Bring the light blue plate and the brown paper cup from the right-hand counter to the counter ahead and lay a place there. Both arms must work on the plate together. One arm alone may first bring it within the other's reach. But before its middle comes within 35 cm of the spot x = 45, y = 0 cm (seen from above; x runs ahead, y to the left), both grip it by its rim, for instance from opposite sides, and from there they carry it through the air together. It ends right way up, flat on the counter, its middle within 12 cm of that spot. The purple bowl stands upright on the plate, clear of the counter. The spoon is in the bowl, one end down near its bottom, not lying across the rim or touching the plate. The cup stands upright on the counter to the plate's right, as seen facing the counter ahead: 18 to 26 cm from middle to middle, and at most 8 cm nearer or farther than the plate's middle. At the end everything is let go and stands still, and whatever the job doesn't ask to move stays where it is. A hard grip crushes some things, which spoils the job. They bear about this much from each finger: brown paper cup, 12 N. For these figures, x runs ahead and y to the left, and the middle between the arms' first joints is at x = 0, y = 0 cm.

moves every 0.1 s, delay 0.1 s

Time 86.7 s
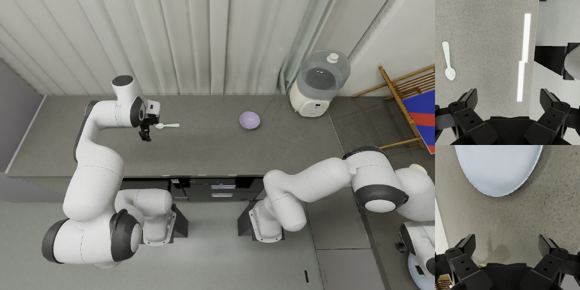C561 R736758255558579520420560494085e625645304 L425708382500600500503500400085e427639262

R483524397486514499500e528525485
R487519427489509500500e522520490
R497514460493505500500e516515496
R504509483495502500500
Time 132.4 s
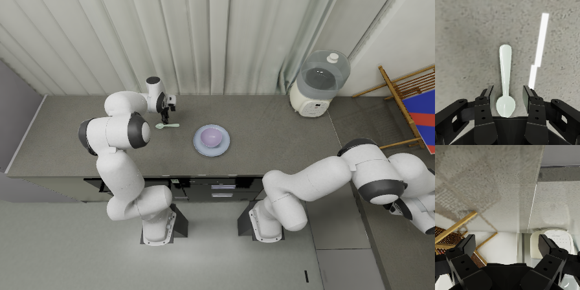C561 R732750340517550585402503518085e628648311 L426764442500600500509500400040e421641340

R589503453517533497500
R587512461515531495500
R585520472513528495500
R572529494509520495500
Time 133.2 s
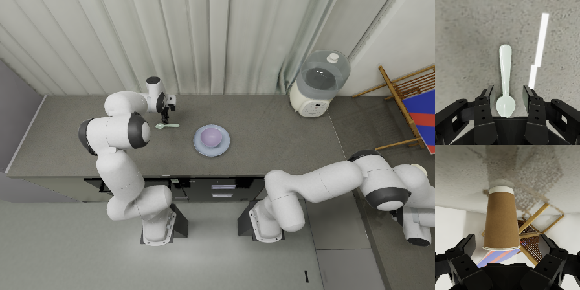C561 R763759331552534578417498556085e641662310 L426764442500600500509500400040e421641340

R523508501502503497500
R520505498502503497500
R518503498501503497500
R517503497501503497500
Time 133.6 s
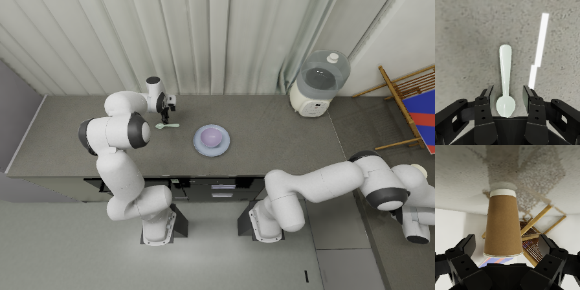C561 R766760331553533578418498557085e644665311 L426764442500600500509500400040e421641340

R514504498501502497500
R510504499
R505503499
R502501500
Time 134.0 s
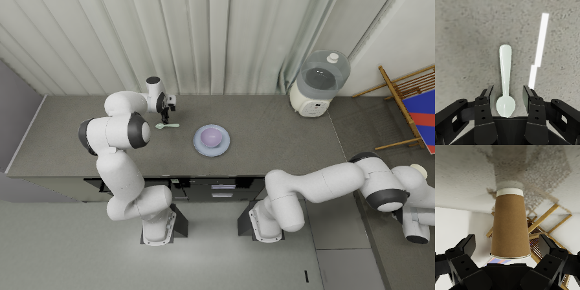C561 R769761331555532577419499558085e645667310 L426764442500600500509500400040e421641340

hold
R499497501
R498497501
R498498500
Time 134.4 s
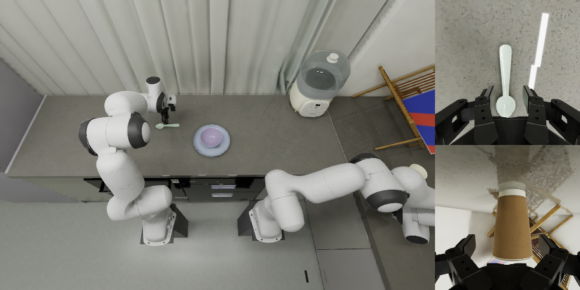C561 R770761331555531577419500558085e645668310 L426764442500600500509500400040e421641340

R497499500
R497499500
R497499500
R497499500
R497499500
R499500503 L500502500
R500501507 L499504500
R504505516 L499510501
R509509525 L498516502
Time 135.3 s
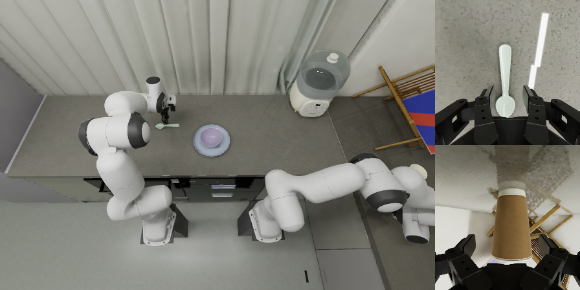C561 R770761332555531578419500558085e646669311 L426765441500600500510499400040e421641341

R515513532 L497525504
R520517536 L496532507
R525519535 L496536508
R528520532 L496536508
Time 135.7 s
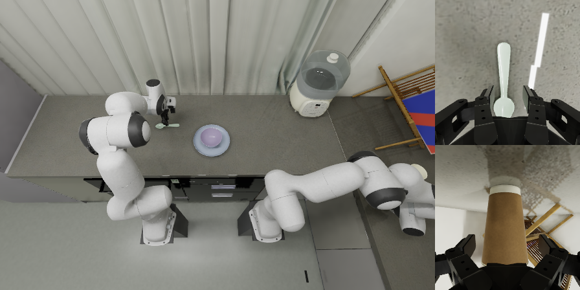C561 R772763342555530578419500558085e647671313 L425770441501600500510500400040e420642343

R528519527 L498531508
R528517524 L499525508
R525515520 L500520508
R523513516 L500517508
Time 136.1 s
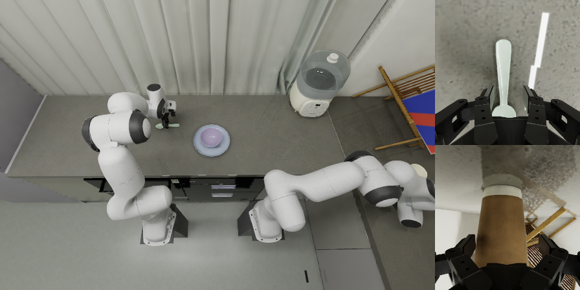C561 R777767349555531577418501558085e649676316 L425777441501600499510499400040e419645347

R519511513 L500515508
R517509511 L499514508
R514508508 L499511508
R511506506 L499509508
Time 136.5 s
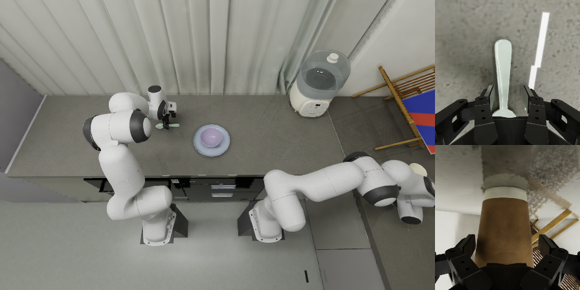C561 R780768352555531578418502558085e650680317 L425780441501600499510499400040e419646348

R509505504 L499507508
R508505503 L499507508
R508505503 L500506508
R507505503 L500506508
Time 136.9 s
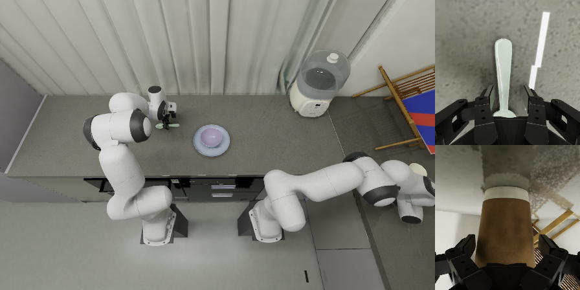C561 R781768352555531577418501558085e651681318 L424780441500600500510500400040e419646349

R506505502 L500505507
R504504502 L500503505
R503502501500500501493 L500501503500500500460
R501500499500500500493 L500499501500500500460
